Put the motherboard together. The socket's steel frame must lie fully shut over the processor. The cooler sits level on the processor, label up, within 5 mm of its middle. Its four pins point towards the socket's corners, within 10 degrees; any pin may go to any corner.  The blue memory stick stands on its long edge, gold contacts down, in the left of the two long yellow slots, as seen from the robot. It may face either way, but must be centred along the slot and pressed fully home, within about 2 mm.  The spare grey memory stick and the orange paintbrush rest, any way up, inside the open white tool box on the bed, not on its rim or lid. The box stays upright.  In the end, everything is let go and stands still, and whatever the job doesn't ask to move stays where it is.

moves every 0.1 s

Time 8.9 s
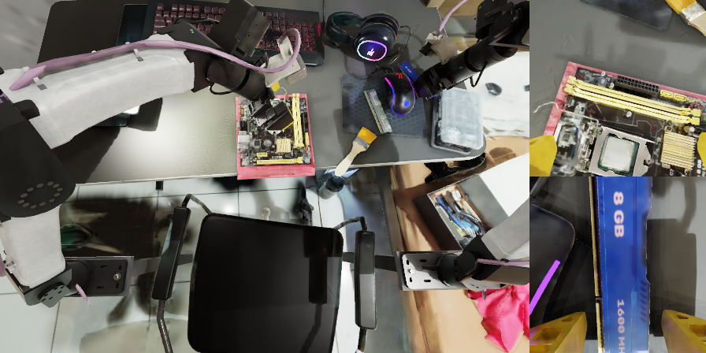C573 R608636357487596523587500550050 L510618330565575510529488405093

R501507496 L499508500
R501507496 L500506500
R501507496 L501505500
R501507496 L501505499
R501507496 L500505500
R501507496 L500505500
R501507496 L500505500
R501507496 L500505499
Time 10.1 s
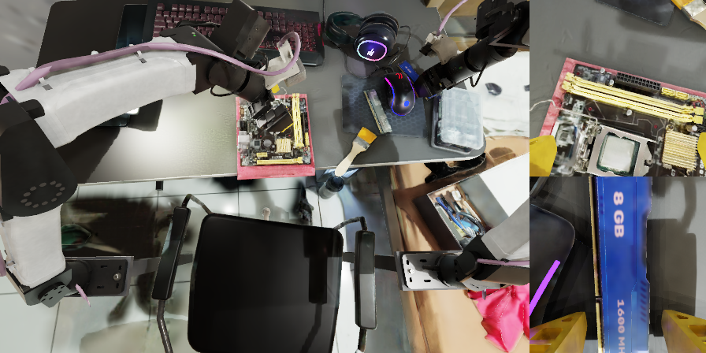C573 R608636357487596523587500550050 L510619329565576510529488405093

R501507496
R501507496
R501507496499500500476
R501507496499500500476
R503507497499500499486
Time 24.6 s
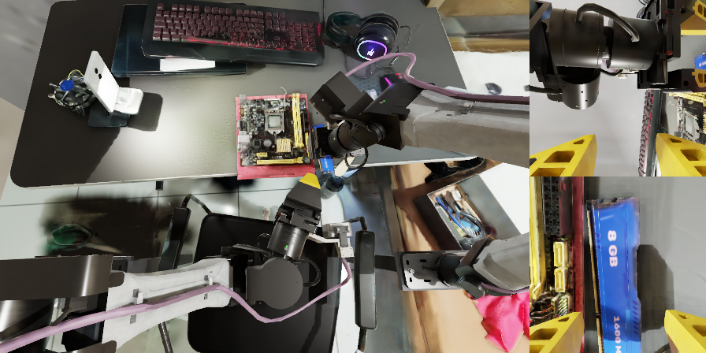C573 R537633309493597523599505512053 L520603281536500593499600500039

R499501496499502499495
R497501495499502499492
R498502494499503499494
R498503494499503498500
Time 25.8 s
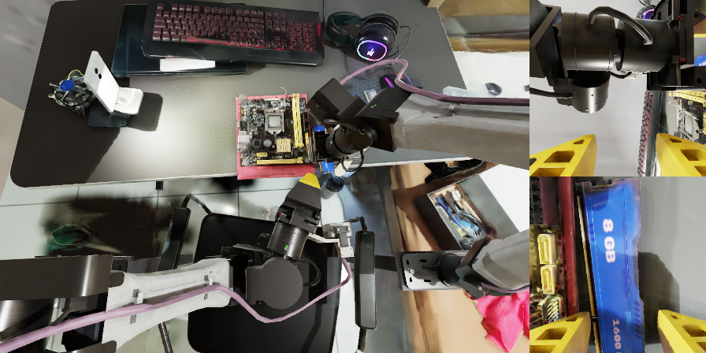C573 R537637308495598521599503510044 L520603281536500593500600500039

R501504497
R501503497
R501503497
R501503497
R500503497
R500503497
R500503497
R501503497
R500503497
R500503497499501498481
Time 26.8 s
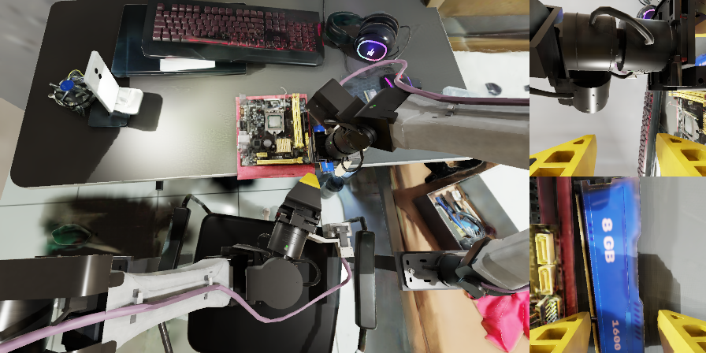C573 R537637308495598521599503510044 L520603281536500593500600500039

R501503497499501498481
R500503497499501499489
R500502497499501499493
R500502497499501499493
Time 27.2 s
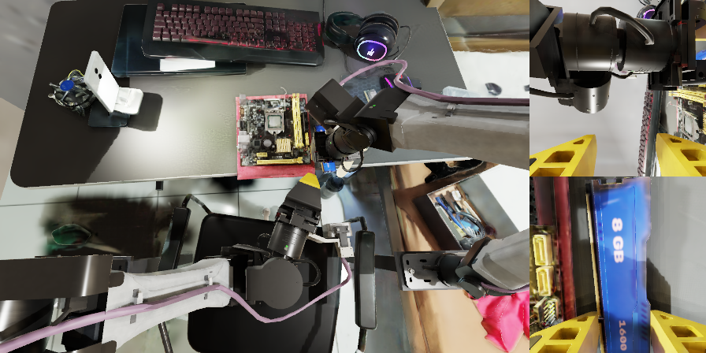C573 R537637308496598521600502509033 L520603281536500593500600500039

R500503497499500499493
R500494498
R501486499
R500466500499506500490
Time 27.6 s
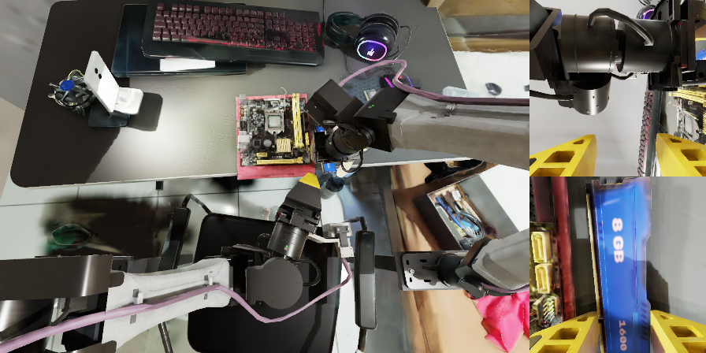C573 R538636307498598520600500508033 L520603281536500593500600500039

R499447502499513501490
R493432504501522502504 L501502504
R492425503502527502500 L503504508
R490432497502529501500 L506505514
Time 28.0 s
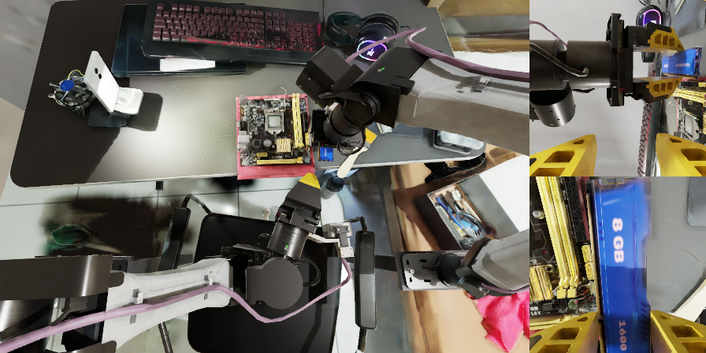C573 R532619309499598520599503490032 L520603282536500593500600500039

R491442492500529500500 L509505521
R496462491498524498500 L510505521
R501476492498519496500 L511508517
R508487494498512496500 L510513508500502503500
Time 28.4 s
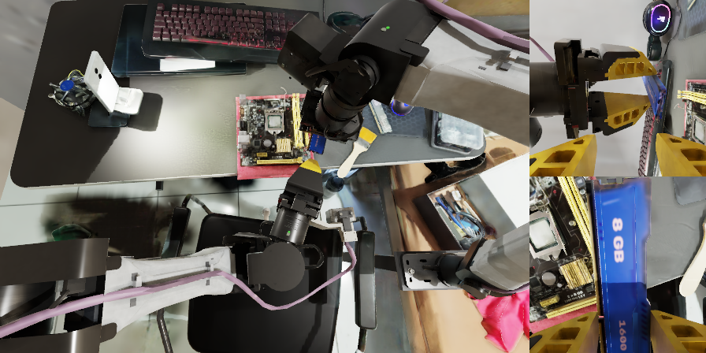C573 R527608308501598520595505471032 L520600287534499594503600500039

R510490497500507497500 L509516503500502504500
R508490499501504498500 L508518503500502504500
R506490502502502499500 L507517503500501504500
R504489503 L507517503500501504500
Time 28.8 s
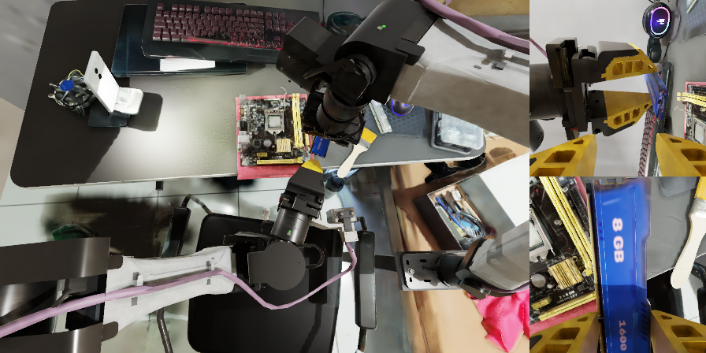C573 R529608306506598517594500465032 L521600287535499594503600500039

R503489503503501501500 L507516503500501504500
R502490503503500501500 L505514503500501503500
R502492502 L502508502
R501493502502500501490 L501502501
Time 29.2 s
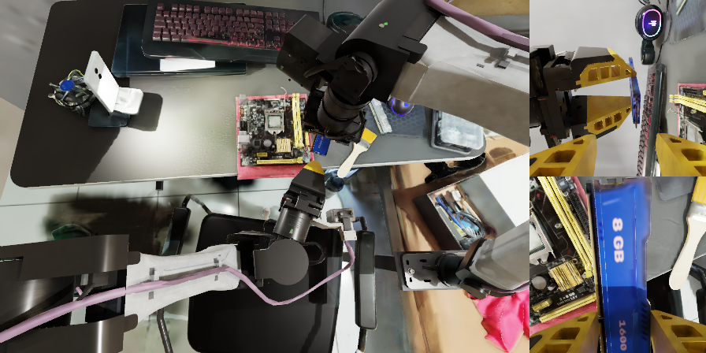C573 R529607307507598518594500465032 L522605288536500593500600500039

R501493502502500501504
R500493501
R500494501
R500495500
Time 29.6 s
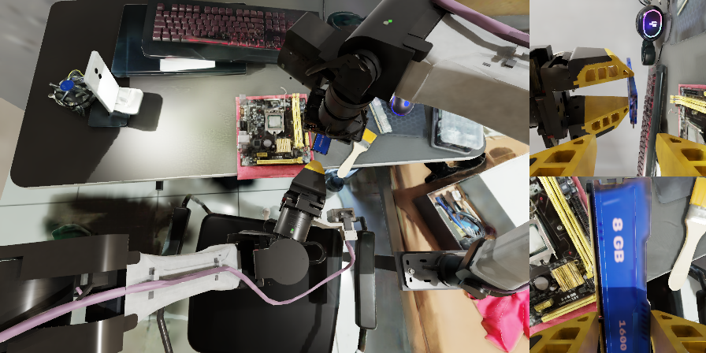C573 R530606307506598519594501465032 L523604288536500593500600500039

R500497500
hold
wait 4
L502500505
L505501511
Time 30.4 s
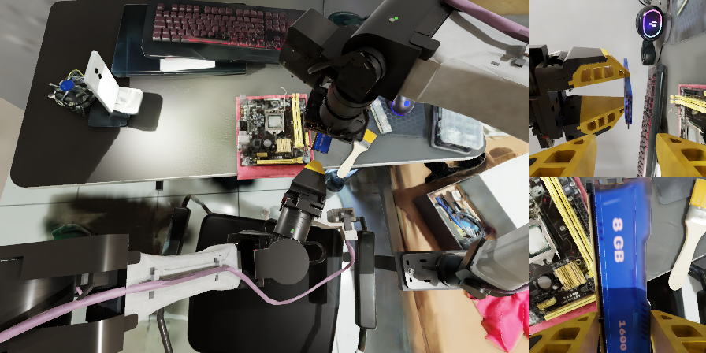C573 R530605307506598520593502465032 L523604288536500593500600500039

L509502520
L512503527
R500502500499500500490 L511504525
R500501500499500500504 L510504520
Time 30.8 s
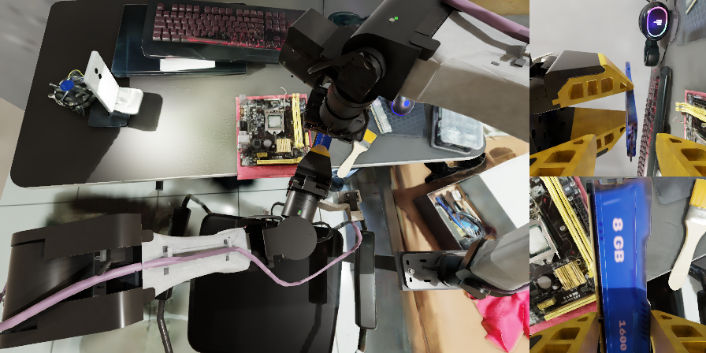C573 R530605307506598520593502465032 L526604296534499594502600501039

L508504512
L507503507
L505503504
L502503502
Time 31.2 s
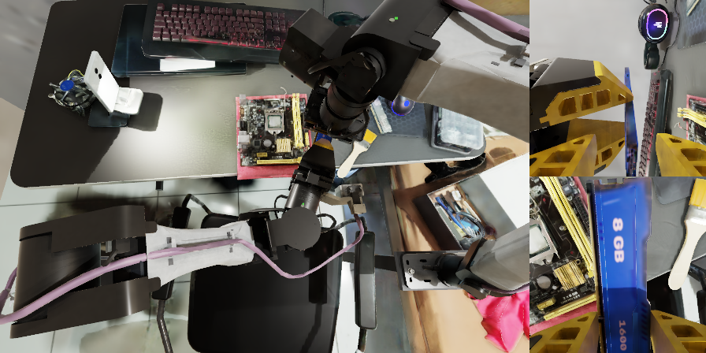C573 R530605307506598520593502465032 L527605299536499593501600501039

L501503501
L501503501
R499502499 L501503501500500501460
R499502499 L501503501500500501460
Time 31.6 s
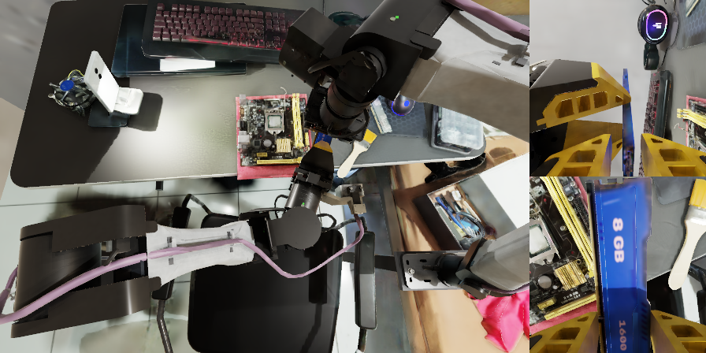C573 R530605307506598520594502465033 L528605299536499593501600501013

R499502499 L500502501500500501481
R499502500499500501490 L500501501500500501494
R499502500 L500501501500500501494
R499502499499500501504 L500501501500500500494
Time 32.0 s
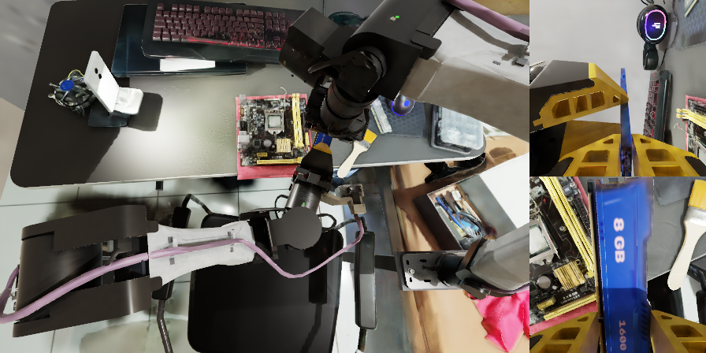C573 R530605307506598520594502465032 L528605299536499593500600501007

R498502499
R498502499
R499502499
R499502499
R499502500
R499502499
R500502499
R500502499
R500502499
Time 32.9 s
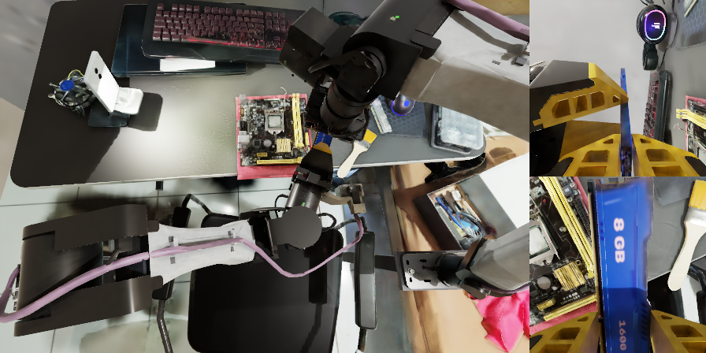C573 R530605307506598520594502465032 L528605299536499593500600501007

hold
hold
hold
R500500499500500499526
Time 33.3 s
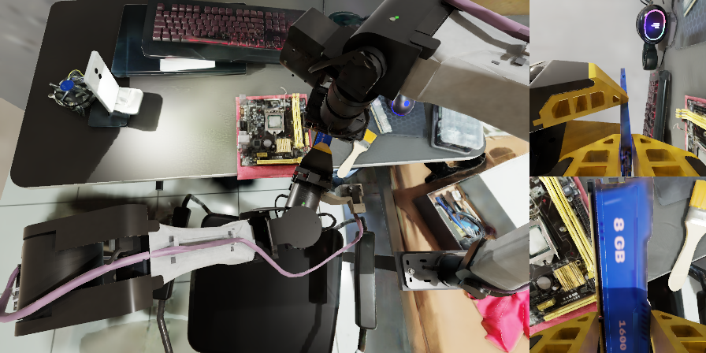C573 R530605307506598520594502465032 L528606299536499593500600501007

R500500499500500499526
R501500501501500499517
R502500502 L500497498
R502500502 L500496498
R502499502 L500496498
R503500505501500499500 L500496498496500491494
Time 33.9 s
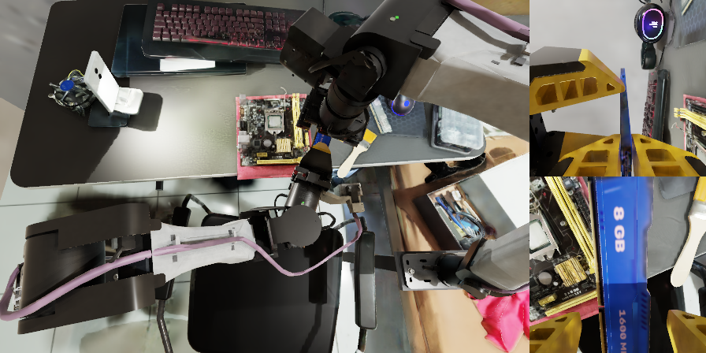C573 R529606306504598518594503465057 L528606300536500593499600500007

R504500508499500499500 L500496498493500482494
R505501511498500500500 L500496498487501466494
R505501513496500501500 L500495498482501452494
R505499512496500501500 L500495498478501442494
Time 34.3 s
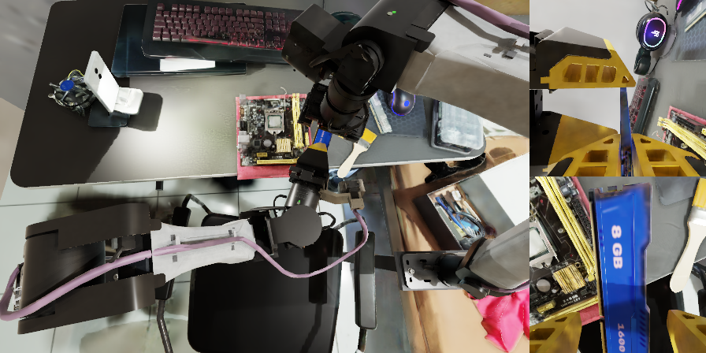C573 R530607309505598517593502464057 L528607300536500593522597491007

R503498508496499502500 L500495498476501437494
R501497503496498501500 L500495498475501435494
R501498500497498501500 L500494498475501434494
R500498500 L500494498475501435494
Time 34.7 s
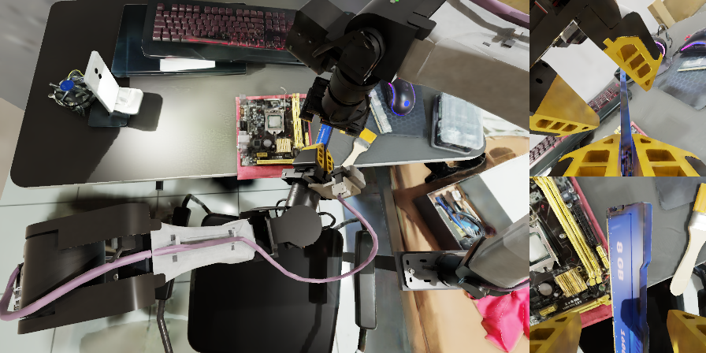C573 R530606311504599515593502464057 L528607300536500593576558471007

R501498500 L500494498476501437494
R501498500 L500494498480501448494
R501498500 L500494498485501460494
R501498500 L500494498491500474494
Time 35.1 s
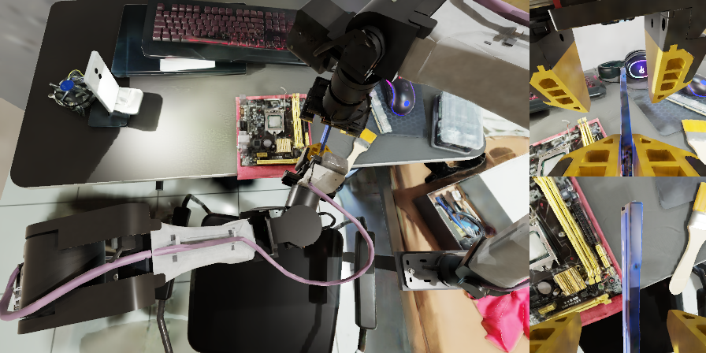C573 R531606311504599514593502464057 L528607300536500593592514465007

L499494498495500485494
L499494498497500491494
L499494498498500495494
L499494498499500497494
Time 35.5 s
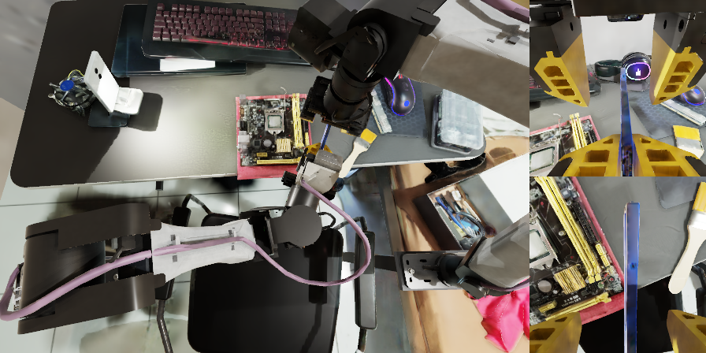C573 R531606311503599513594502465057 L528607300536500593593501464007

L499494499
L499494499
L499494499
L499494499
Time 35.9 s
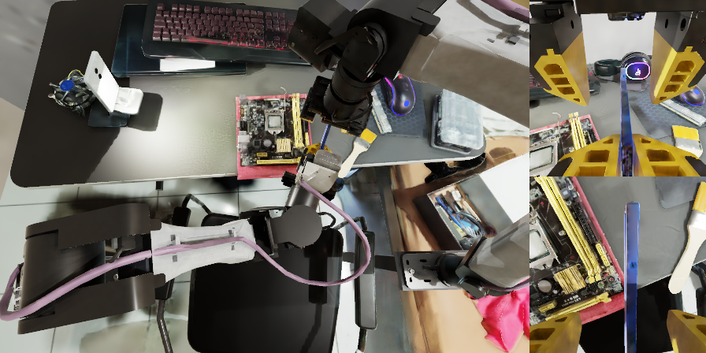C573 R531606311503599513594502465057 L528607300536500593593500464007

L499494499
L499494500
L499496500
hold
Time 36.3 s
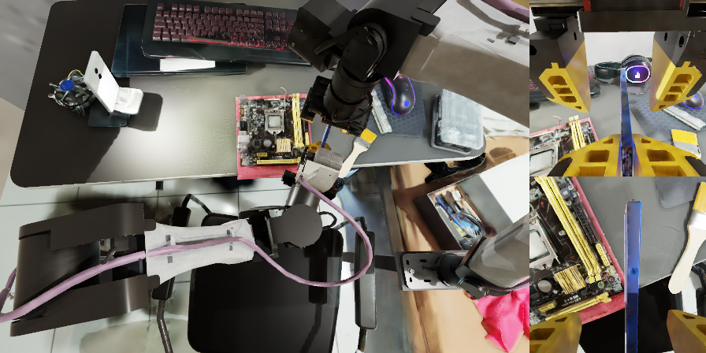C573 R531606311503599513594502465057 L528605299536499593593500464007

L499502500
L499502500
L499502500
hold
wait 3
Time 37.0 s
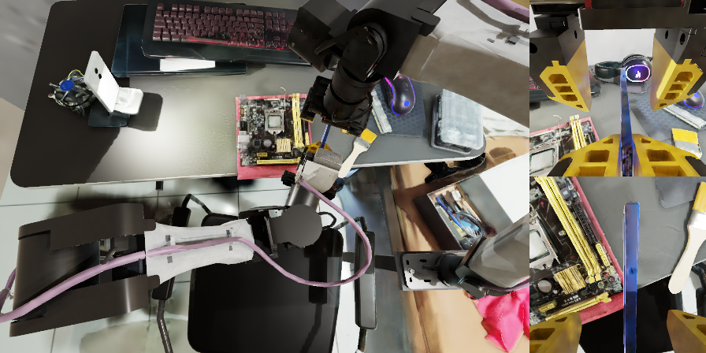C573 R531606311503599513594502465057 L528605299536500593593500464007

R500500501500500500460
R500500501500500500460
R500500500500500500460
R500499500500500500482
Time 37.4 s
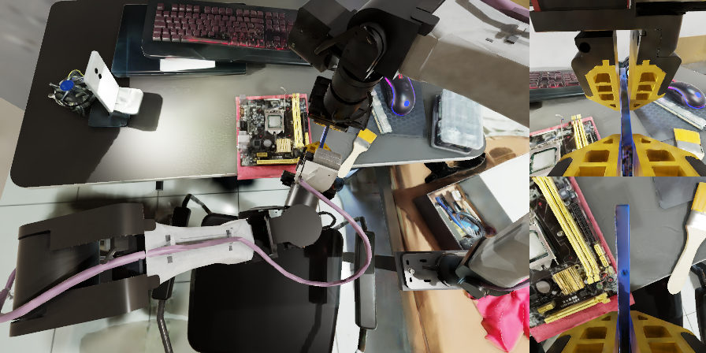C573 R531606311504599513594501465006 L527606300535500594594500465007

R499499500500500500494
R498499500500500501494
R499499500500500501494
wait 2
L501500500500501500529
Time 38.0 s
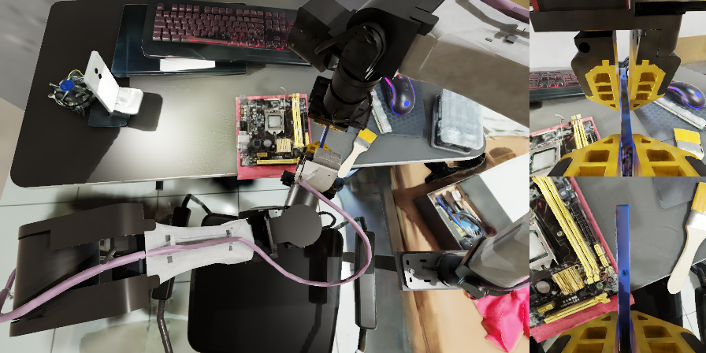C573 R531606311504599513594501465006 L527606300535500594594500465010

L501500500500501500529
L501500500500501499522
hold
hold
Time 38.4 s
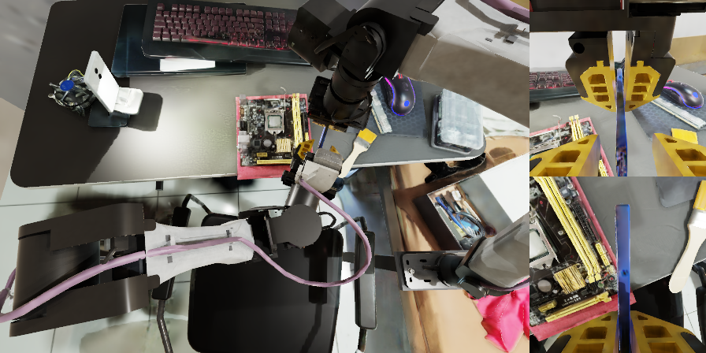C573 R531606311503599512594502465006 L528605299536500593593500464034

hold
L497501493
L495501487
L486500475
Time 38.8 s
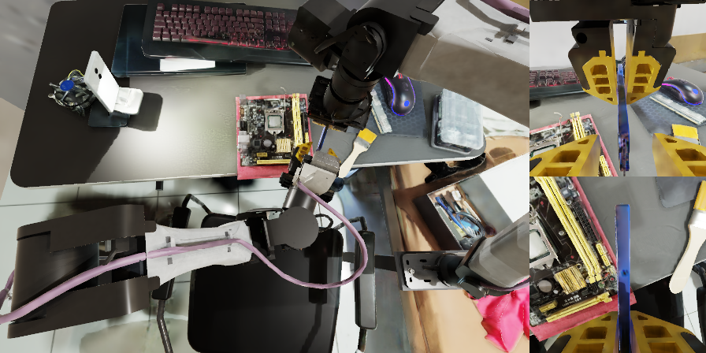C573 R531606311503599513593502465006 L527607299536500593593501464034

L481496464
L468493468500501499500
L459491479499503499500
R498502503500497500494 L449492495497509501500
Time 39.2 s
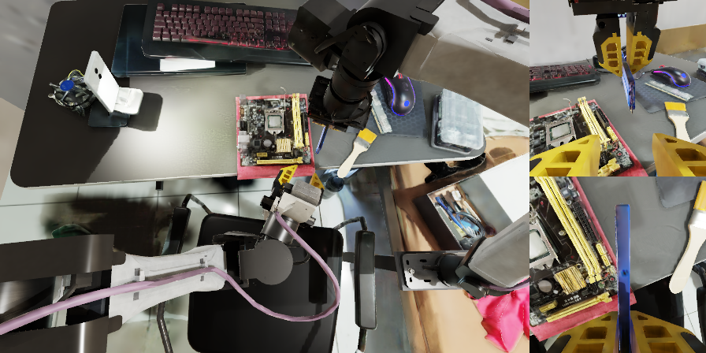C573 R531606311503599513593502465006 L519607286542502591591504458034

R495505507500495500494 L447493505495515503500
R489511515499489501494 L449495509494521504500
R482518522498484501494 L454497508493525505500
R478525527496480501494 L464504510494527506500
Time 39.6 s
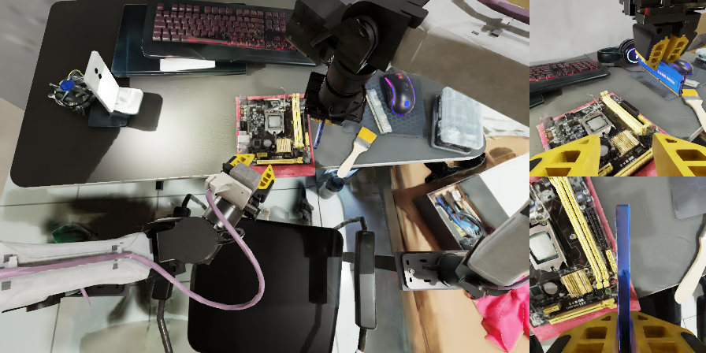C573 R528608315501599512596503473006 L496603290556509582582504444034

R476528527495477502494 L473510511494527508500
R476527526495476502494 L487515521494528510500
R477525525496475503494 L496519528494530512500
R480523521497480502494 L504521535494532513500
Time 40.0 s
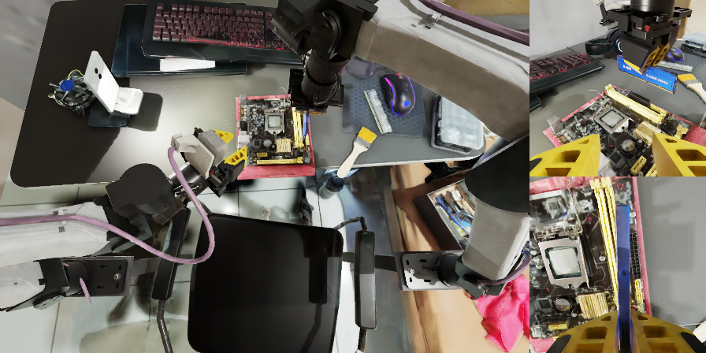C573 R521616324496600509600505493006 L486605302570517569569504428034

R484522516497485501494 L511520537493535514500
R490520509497491500494 L517518538493537513500
R495519505497494500494 L516524537491538515500
R499516501497497499494 L511530530490535515500
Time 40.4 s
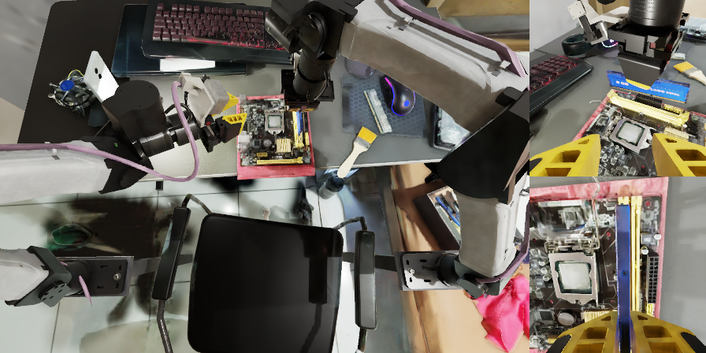C573 R518620328494600507600505502006 L487604318583525550550506414034

R500514501 L508532523490532514500
R499514500 L506530510490526511500
R498513499 L504528503491520509500
R498512499 L502524496493514507500
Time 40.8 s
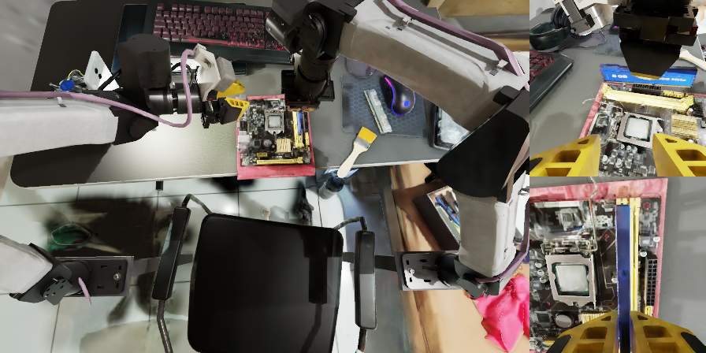C573 R519620328495600507600505503006 L489608327589536526527504404034

R498511499 L501519495495509505500
R498510499 L500516497496505503500
R499506499 L500513501497503502500
L500511503498502502500
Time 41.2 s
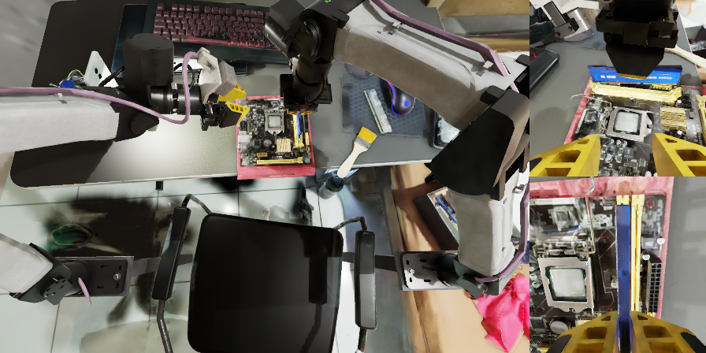C573 R519623328496600505600504503006 L489610325590538521522502402034

L500511504
L500510504
L500506502
hold
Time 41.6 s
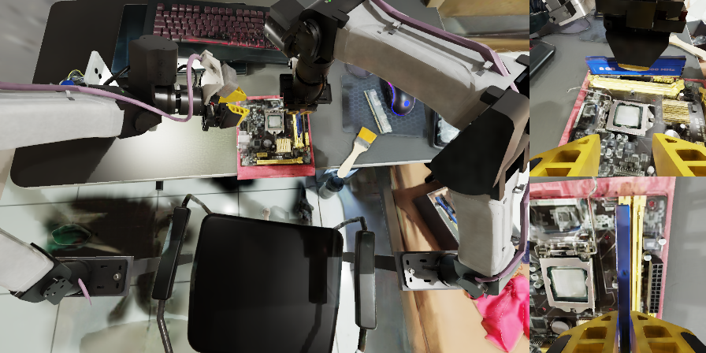C573 R518623328495600505600505503006 L489613326589541519521501402034

hold
L500498501
hold
hold
hold
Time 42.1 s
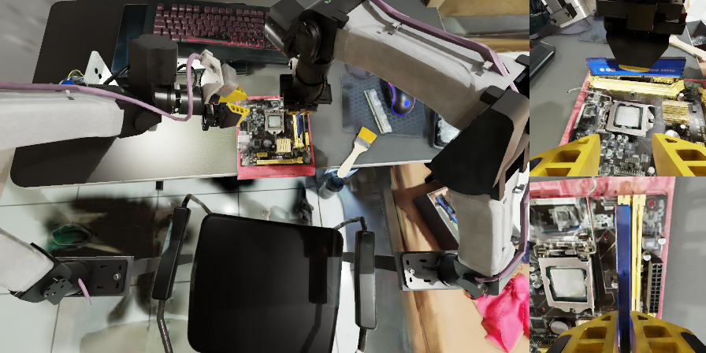C573 R518624328495600505600505503006 L489613326589540519520501402034

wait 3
R500499501
R500501502
R500503502500500499494
R500505501
R500508501499500498494
R501510501
R501512501498501498494
R501513501498501498494
R501514501498500497494
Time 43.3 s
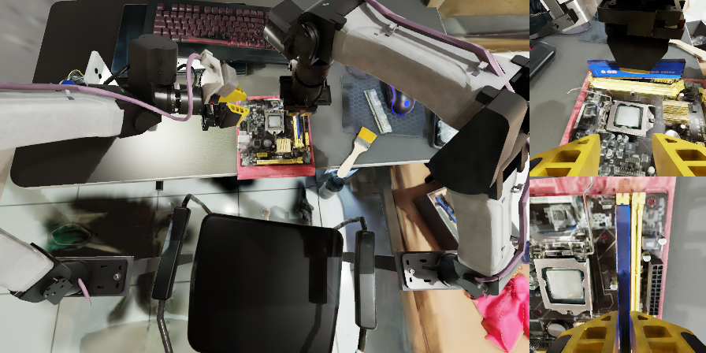C573 R519625328496600504600504503006 L489613326589540519520501402034

R501513501498500498494
R501512501
R500510502499500498494
R501511501
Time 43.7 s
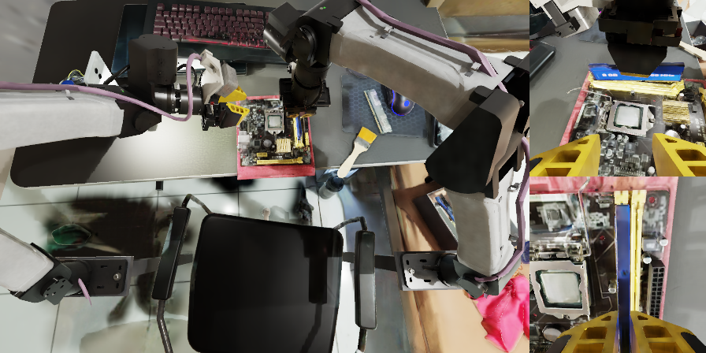C573 R519627328497600503600503503006 L489613326589540519520501402034

R501512501498500498494
R500510501
R500509501
R500507502
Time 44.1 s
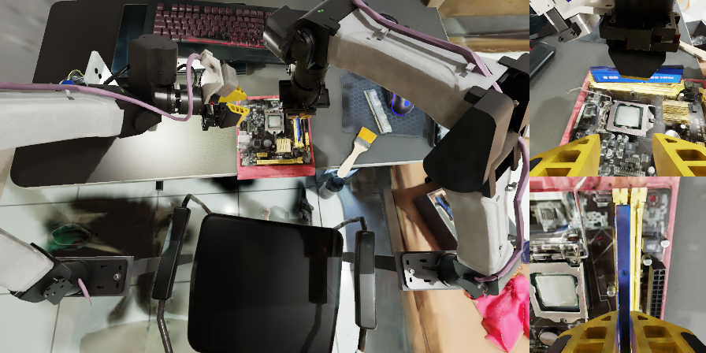C573 R519628328498600502600502503006 L489613326589540519520501402034

R500507502
R500507502
R500507502
R500506502
R499502502
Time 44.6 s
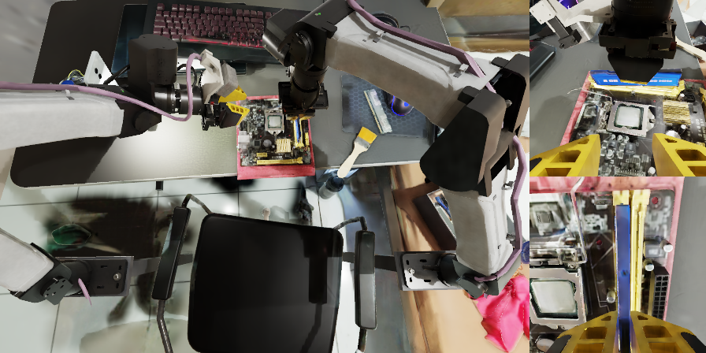C573 R519629328498600502600502503006 L489613326590540519520501402034

hold
hold
R500501500502500500494
R501503500503500500494
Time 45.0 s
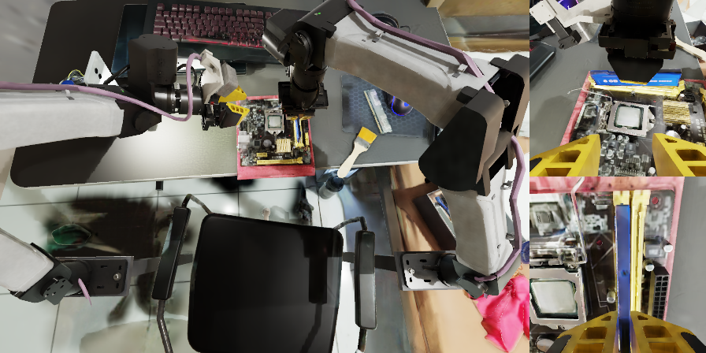C573 R519629328498600502600502503006 L489613326590540519520501402034

R501504499504500500494
R501504498505500500494
R502504498505501499494
R502504499505501499494
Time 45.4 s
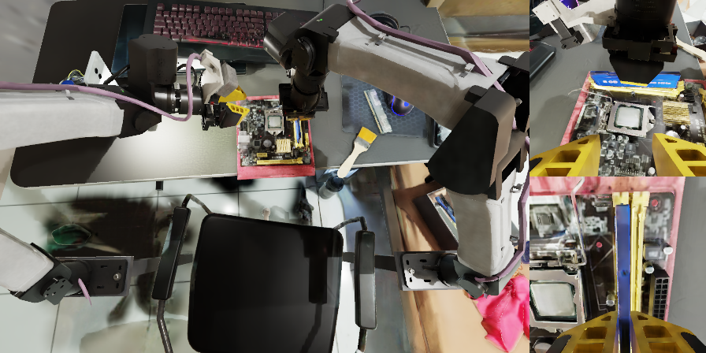C573 R519630328497600505600502504006 L489613326590540519520501402034

R502504499505501499494
R502504499505501499494
R502504498505501499494
R502504499505502499494
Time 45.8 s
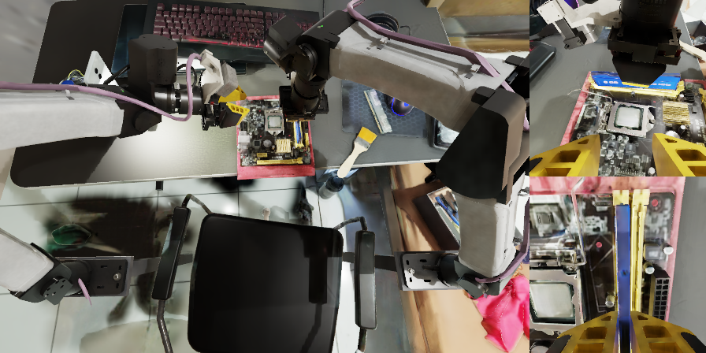C573 R519631328497600509600503504006 L489613326590540519520501402034

R502505499504502499494
R502505499504502499494
R502505498503501499494
R502505498503501499494
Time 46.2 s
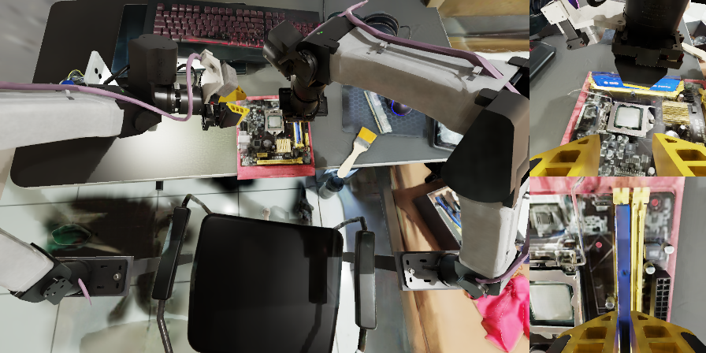C573 R519631328497599512600502504006 L489613326590540519520501402034

R502504498
R502504498
R502503497
R501503497
